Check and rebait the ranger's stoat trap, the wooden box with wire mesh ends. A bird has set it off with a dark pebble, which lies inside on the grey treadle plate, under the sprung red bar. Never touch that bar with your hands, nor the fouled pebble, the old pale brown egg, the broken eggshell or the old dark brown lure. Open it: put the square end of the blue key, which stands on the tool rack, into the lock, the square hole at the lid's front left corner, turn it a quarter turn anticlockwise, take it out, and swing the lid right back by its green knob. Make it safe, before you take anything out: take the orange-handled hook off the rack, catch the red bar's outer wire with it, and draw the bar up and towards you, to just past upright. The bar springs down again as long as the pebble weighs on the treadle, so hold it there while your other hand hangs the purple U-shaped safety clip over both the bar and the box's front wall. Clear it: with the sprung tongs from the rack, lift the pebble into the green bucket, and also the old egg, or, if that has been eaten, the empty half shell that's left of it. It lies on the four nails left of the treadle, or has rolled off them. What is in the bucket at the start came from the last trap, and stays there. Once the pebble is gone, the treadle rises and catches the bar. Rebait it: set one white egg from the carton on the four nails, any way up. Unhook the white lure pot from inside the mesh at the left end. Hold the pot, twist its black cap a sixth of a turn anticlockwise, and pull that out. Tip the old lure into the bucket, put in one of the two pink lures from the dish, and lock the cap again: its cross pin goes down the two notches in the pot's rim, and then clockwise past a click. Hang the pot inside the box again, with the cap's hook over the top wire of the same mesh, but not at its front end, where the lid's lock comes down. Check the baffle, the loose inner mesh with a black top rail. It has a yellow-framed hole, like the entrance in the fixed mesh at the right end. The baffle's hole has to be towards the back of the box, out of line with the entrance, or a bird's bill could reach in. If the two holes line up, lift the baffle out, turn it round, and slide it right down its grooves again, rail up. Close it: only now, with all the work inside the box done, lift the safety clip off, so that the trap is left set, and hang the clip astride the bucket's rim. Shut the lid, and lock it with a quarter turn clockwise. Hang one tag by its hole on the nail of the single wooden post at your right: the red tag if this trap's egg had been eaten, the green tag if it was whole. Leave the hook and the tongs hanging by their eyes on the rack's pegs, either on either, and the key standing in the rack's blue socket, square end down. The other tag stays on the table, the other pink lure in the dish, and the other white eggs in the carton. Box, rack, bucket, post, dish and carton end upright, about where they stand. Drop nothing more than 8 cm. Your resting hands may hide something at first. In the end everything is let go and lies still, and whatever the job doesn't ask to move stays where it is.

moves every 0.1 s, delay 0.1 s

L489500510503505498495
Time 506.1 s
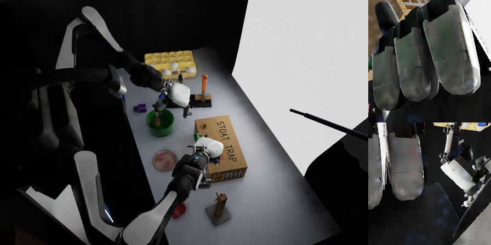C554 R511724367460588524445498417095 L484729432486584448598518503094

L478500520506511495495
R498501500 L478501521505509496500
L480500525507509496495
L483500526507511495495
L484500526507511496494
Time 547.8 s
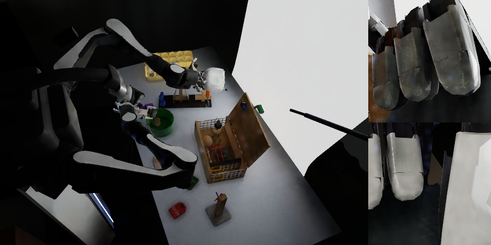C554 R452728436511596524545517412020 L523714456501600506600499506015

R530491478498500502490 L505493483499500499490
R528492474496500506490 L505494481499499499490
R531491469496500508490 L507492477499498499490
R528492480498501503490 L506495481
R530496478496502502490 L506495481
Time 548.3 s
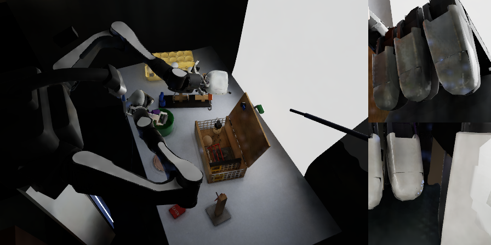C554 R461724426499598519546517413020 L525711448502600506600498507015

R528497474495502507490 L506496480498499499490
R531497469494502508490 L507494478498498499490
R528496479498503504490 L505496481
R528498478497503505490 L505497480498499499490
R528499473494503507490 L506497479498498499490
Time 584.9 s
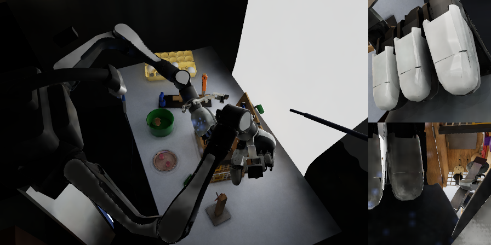C554 R545687337466581453431444453089 L532707396538592505513501401025

L464502517501496497490
L475502512500497499490
L476501514500496499490
L473500518500495497490
L465503521500495498490
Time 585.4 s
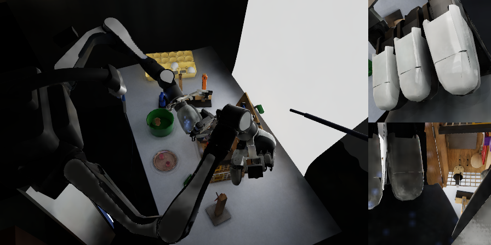C554 R545687337466581453431444453089 L521708402543590508517501402025

L475504515500496500490
L476503516500496500490
L473501519501496498490
L469504519499496500490
L468505520499495500490
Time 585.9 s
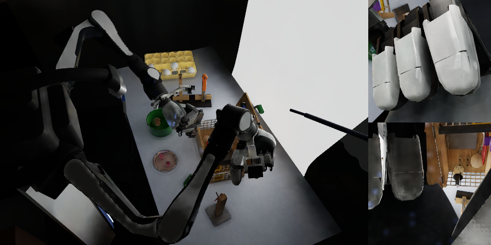C554 R545687337466581453431444453089 L507709410546588512523501403025

L466504521499495500490
L466505519499495501490
L466503520499495499490
L466503520499495499490
L464503521499495499490
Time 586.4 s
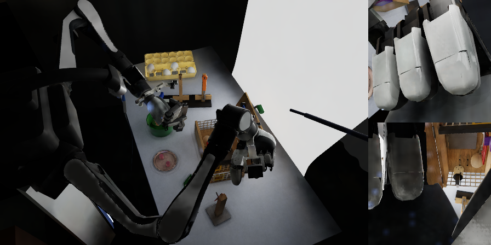C554 R545687337466581453431444453089 L494710418549586516530501404025

L477501514500497499490
L477501513499497499490
L473501516500497497490
L469504518499496499490
L476512514499497499490
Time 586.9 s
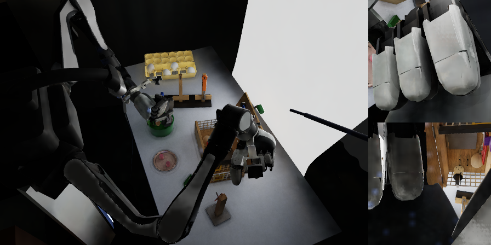C554 R545687337466581453431444453089 L479713427550585520536501407025

L486515508499498499490
L490519504
L494513502499499500490
L497511500
L500510498
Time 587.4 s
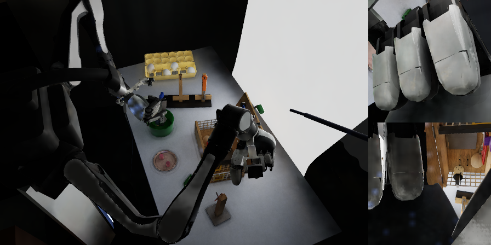C554 R545687337466581453431444453089 L474718431550584522538501408025

L500510498
L500508498
L500507499
L501506499
L501506499
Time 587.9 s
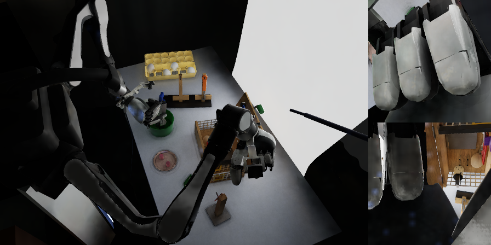C554 R545687337466581453431444453089 L474723430550584521539501408025

L501506499
L500503499
hold
L501499499
L501499499
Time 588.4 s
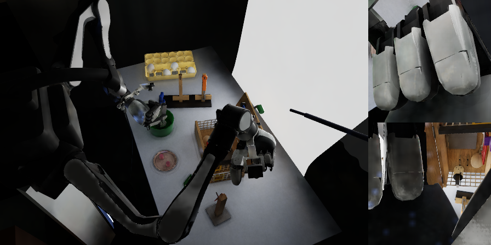C554 R545687337466581453431444453089 L474725430550584521539500408025

hold
hold
hold
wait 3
L500498500500500500515
L500498500500500500515
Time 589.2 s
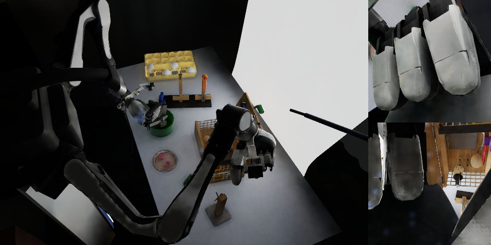C554 R545687337466581453431444453089 L474725430550584521539500408025

L502477500503502500510
L504457501507503501507
L517452509511502501505
L527460517515499501500
L535472519513493501500
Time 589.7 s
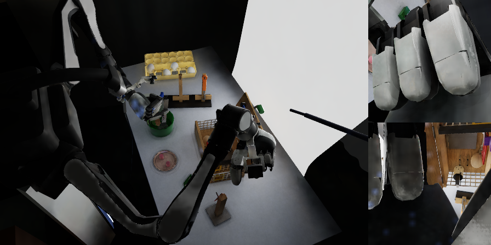C554 R545687337466581453431444453089 L478712430549584525534508406032

L538479515509490501500
L527488507504492502500
L529492499504491502500
L532496493504488505500
L530496489502490505500
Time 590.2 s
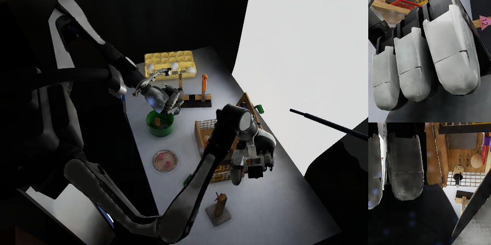C554 R545687337466581453431444453089 L494705435539581544549523416032

L530499482502489506500
L532502482504485507500
L524499485504491503500
L521499482502490501500
L521502485501483502500
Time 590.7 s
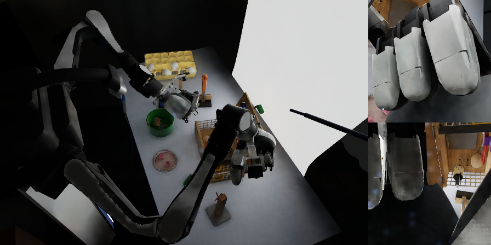C554 R545687337466581453431444453089 L506705429522582552563529427032

L525500485503481499500
L523500480501482497500
L519501482500482496500
L518502485499481495500
L516501487499481493500
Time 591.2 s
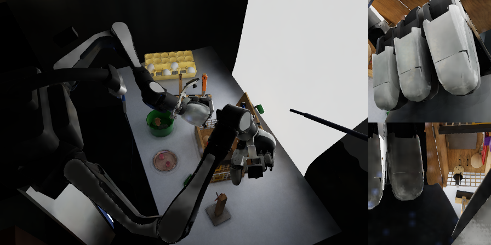C554 R545687337466581453431444453089 L515705425509581558582527450032

L515501488499481493500
L513503489498481493500
L512504489498481492500
L511505490499481491500
L510507491499481491500
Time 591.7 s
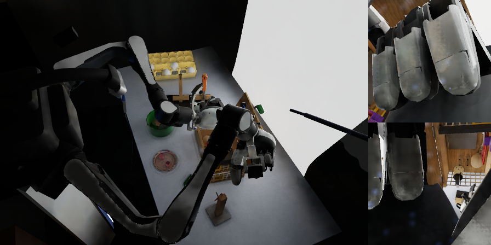C554 R545687337466581453431444453089 L522705421501581558596515478032

L508510491499480492500
L506511492500480492500
L503517492501483493495
L502522491501487495495
L499518494500492498500
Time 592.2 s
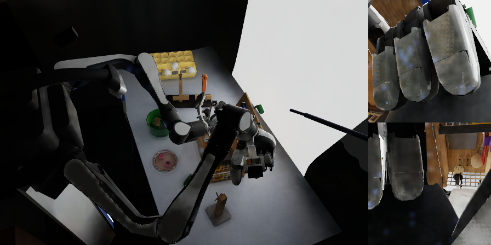C554 R545687337466581453431444453089 L526710419495581558600502507032

L495514495499496499500
L493512496
L493512497
L493511497
L494507497
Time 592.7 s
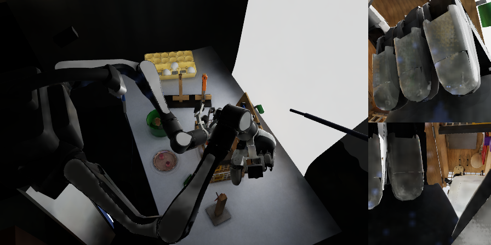C554 R545687337466581453431444453089 L524717417493581558599501511032

L494505498
L493505498
L492506498
L492506497
L493505498
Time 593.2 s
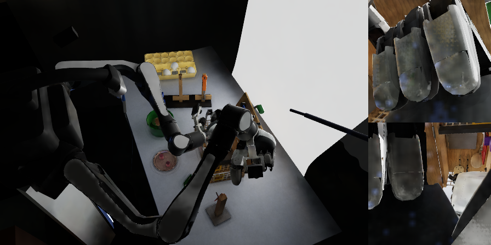C554 R545687337466581453431444453089 L522719416492581558599501512032

L496503498
L497502499
L498501499
L498501500
L498501499
L498501499
L498501500
L498501500
L498501500
L498501499
L498501499
hold
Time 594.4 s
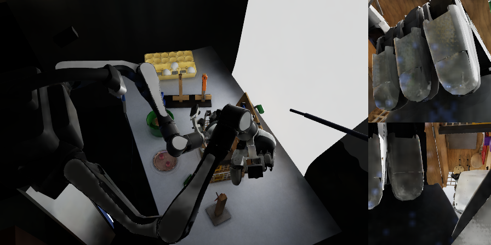C554 R545687337466581453431444453089 L521720416493581558599501512032

hold
hold
hold
hold
hold
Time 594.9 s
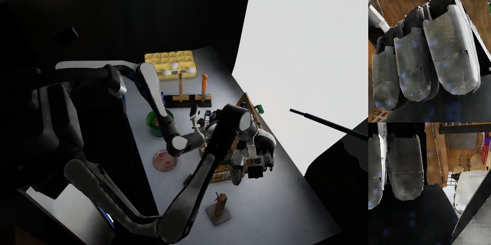C554 R545687337466581453431444453089 L521720416493581558599500512032

L500503499
L499506500
L499506500
L500507501
L500507500
L500507500
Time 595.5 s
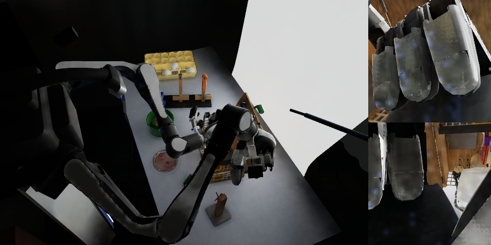C554 R545687337466581453431444453089 L520722415493582557599500512032

L500506500
L501507501
L501506501
L500506501
L501506500
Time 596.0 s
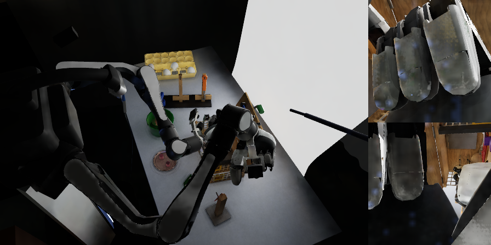C554 R545687337466581453431444453089 L520725415493582557599500512032

L501506501
L501506501
L501506501
L501505500
L501506500
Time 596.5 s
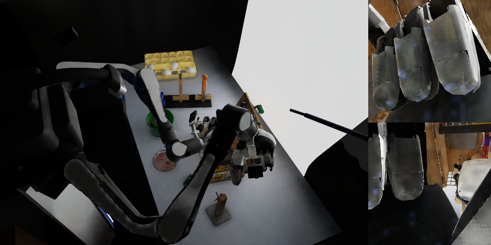C554 R545687337466581453431444453089 L520728414493582557599501512032

L501506501
L500506501
L501503501
hold
hold
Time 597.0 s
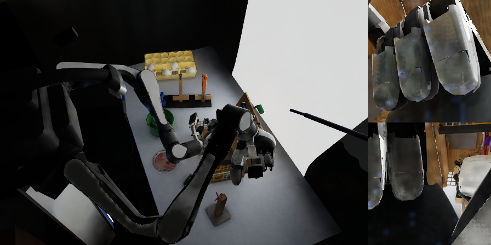C554 R545687337466581453431444453089 L520730414493582557599501512032

hold
L501500502
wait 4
L500500501501500500486
L500500500501500500486
L500488502500500500490
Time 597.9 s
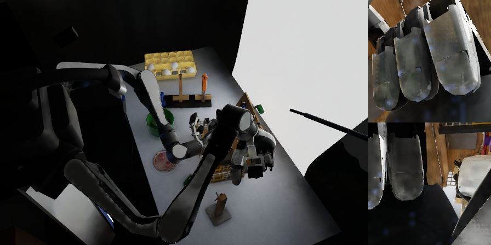C554 R545687337466581453431444453089 L521730414493582557599500512029

L500475504500500500491
L500458506500500500492
L502447509
L498444512
L493446514500501499490
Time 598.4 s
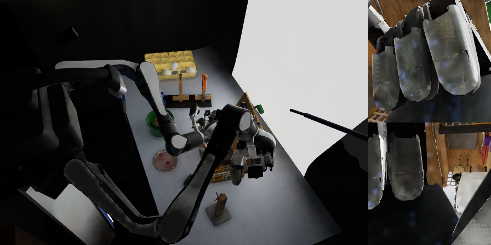C554 R545687337466581453431444453089 L520716416493582557599501512028

L480467518498503500490
L471487522497505500490
L464500524496506501490
L475502517498503501490
L476500517498503500490
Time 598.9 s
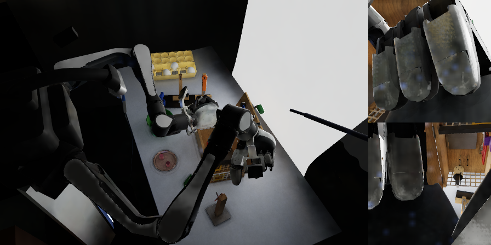C554 R545687337466581453431444453089 L510706423496584553600501506028

L473501518497505499490
L466503521496506500490
L475502517498503501490
L475501517498503500490
L472502517496505499490
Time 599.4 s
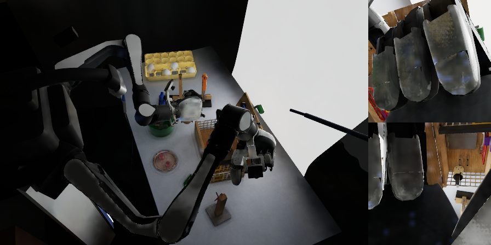C554 R545687337466581453431444453089 L498707430500587549600501499028

L465504520496506500490
L475501517498503501490
L476501517498503500490
L472502518497504499490
L465505521497505501490
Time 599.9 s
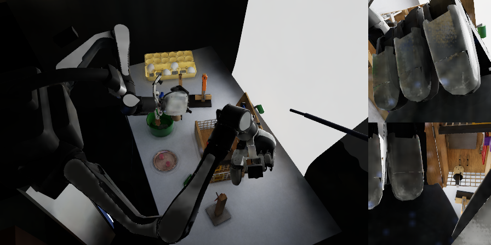C554 R545687337466581453431444453089 L487709436504590542600500491028

L476501517
L485507512500501500490
L490514507499502499490
L488519506
L492511506
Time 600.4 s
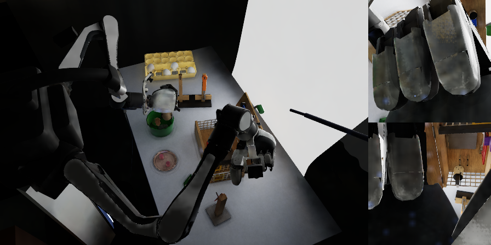C554 R545687337466581453431444453089 L477715442505592539599500487028

L497508503
L500508501
L500510501
L500509500
L500507500
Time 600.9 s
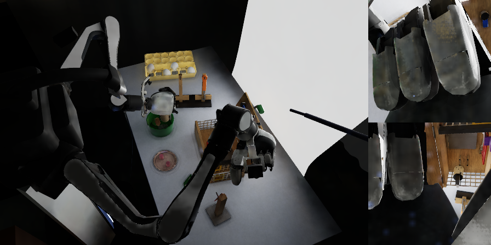C554 R545687337466581453431444453089 L476719443505592539599500486028

L500506500
L500507500
L500507500
L500504500
hold
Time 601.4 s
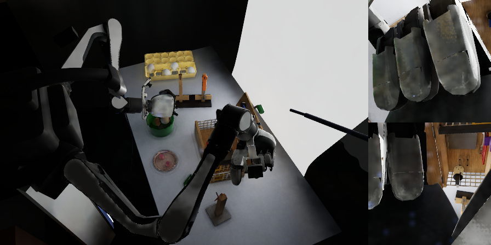C554 R545687337466581453431444453089 L476723443505592539599501486028

hold
hold
hold
L500499500500500500516
L500499500500500500516
L502479501500500500505
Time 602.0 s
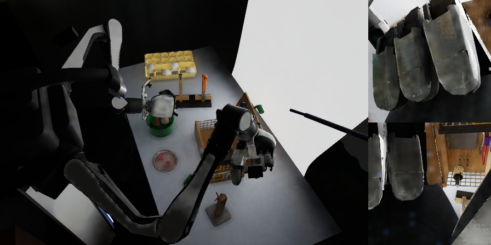C554 R545687337466581453431444453089 L476723443505592540599501487030

L503460502
L514464513504497498500
L522482523506494498500
L520496522506493500500
L522504521506494500500
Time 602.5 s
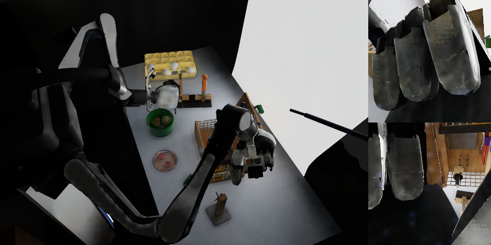C554 R545687337466581453431444453089 L482712449503589545600500493033

L524511521507494500500
L522513521507495501500
L516516517505496501496
L511517513504498501500
L508517511503498501500
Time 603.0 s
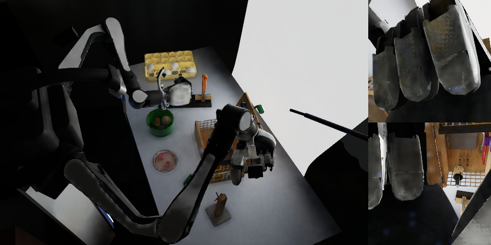C554 R545687337466581453431444453089 L490717457501585552600499500033

L506515508
L505510505
L502507505
L501506506
L500505507501499501500
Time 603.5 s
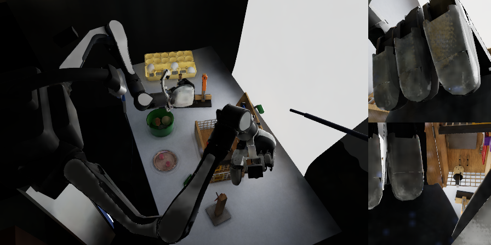C554 R545687337466581453431444453089 L493722460500585553600500501033

L500504508
L500504507
L500504507
L500503506
L499502505
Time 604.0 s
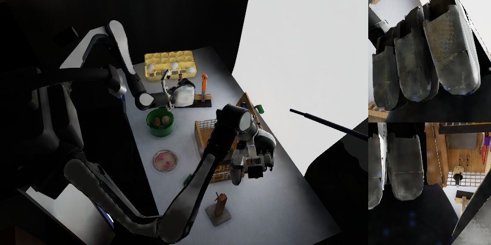C554 R545687337466581453431444453089 L493724463499584554600500502033

L499501503
L499501502
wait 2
L499501504
L499502506
L499502508
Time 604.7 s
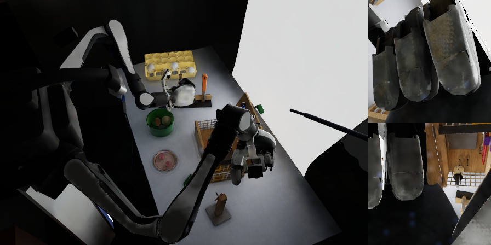C554 R545687337466581453431444453089 L493724464499584554600500502033

L499502508
L500502508
L500502508
L500502507
L499502507
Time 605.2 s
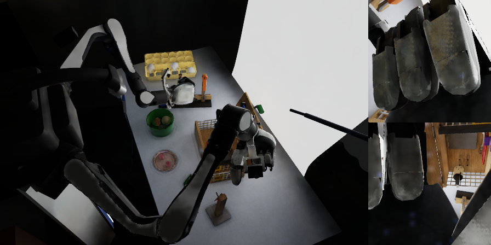C554 R545687337466581453431444453089 L493726468499584554600501502033

L499502507
L499502508
L500501508
L500501508
L500501508
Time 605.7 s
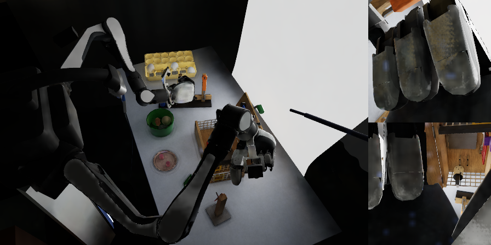C554 R545687337466581453431444453089 L493726470499584554600501502033

L499502508
L499502508
L499501505
L500500503
hold
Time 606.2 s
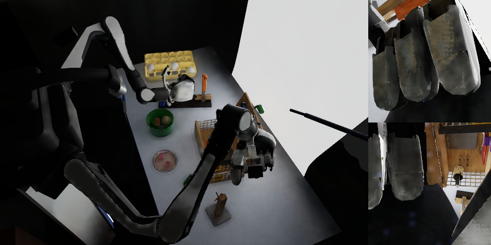C554 R545687337466581453431444453089 L493727473498584554600501502033

hold
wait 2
L500500500499500500530
L500500500499500500530
L500495486499500500523
L500491471498501500513
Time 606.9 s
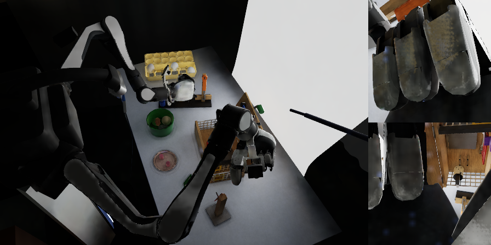C554 R545687337466581453431444453089 L492727473498584553600500503050

L502493472498502500509
L495486477491503504506
L487475486485503507505
L480461502481500504500
L475458518481496502500
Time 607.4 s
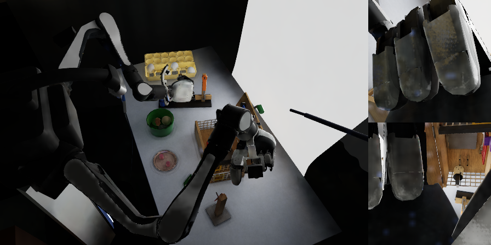C554 R545687337466581453431444453089 L490720463495591540600506499054

L474465529481493501500
L477472532481492498500
L480484535480492498500
L483493537480493498500
L487504540482494499500
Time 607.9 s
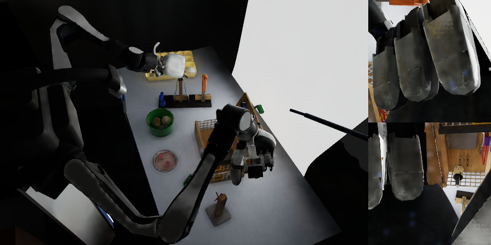C554 R545687337466581453431444453089 L480708476491599505599509505055

L490510542485495500500
L492512538488496501500
L494514536492497502500
L496517536495498502500
L497520536496499503500
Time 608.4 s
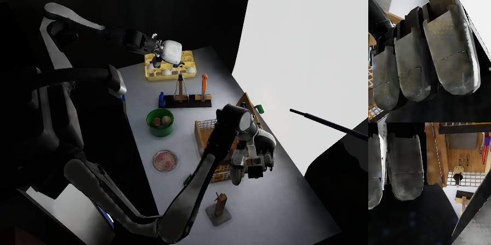C554 R545687337466581453431444453089 L476713491490599486599511509055

L499513523
L500513521499499501500
L500516525499500501500
L497521533499500503500
L498514523
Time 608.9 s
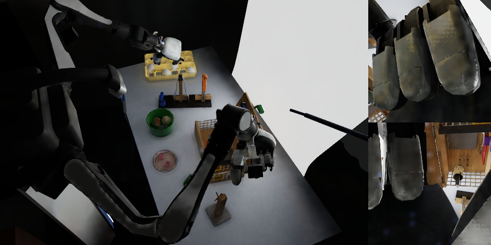C554 R545687337466581453431444453089 L474721507487597481598515511055

L499515522500501502500
L501518520499502502500
L498520522499501503500
L499517519
L500517511
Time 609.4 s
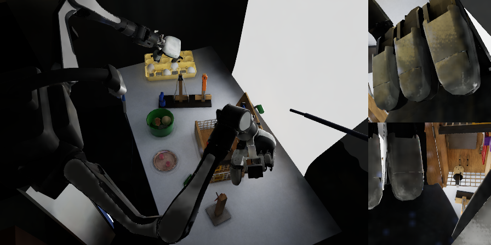C554 R545687337466581453431444453089 L473727516484597481598518510055

L501517505499501501500
L501516501
L501513500
L500511500
L500509500
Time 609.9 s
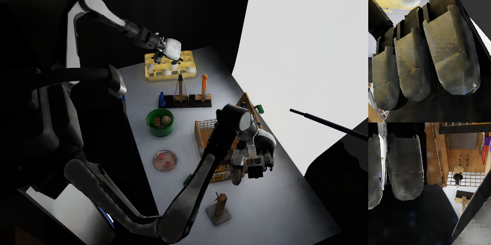C554 R545687337466581453431444453089 L473733519483597480598519510055

L500509500500501501500
L501509500
L501509501
L500507499
L500504499
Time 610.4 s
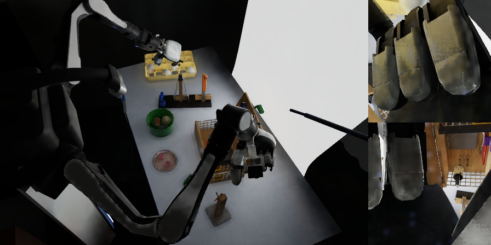C554 R545687337466581453431444453089 L473736520483596480598520509055

L500502499
L501502499
L501502499
L501502499
L500502498
L500502498
L500502498
L500501499
